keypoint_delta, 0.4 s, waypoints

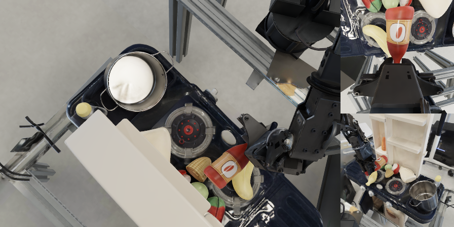R 124 658 55, -15 98 12, -66 -18 73, 15. Camera 751, 0 99 14, 100 0 0

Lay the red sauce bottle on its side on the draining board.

R551515427522497485540510462
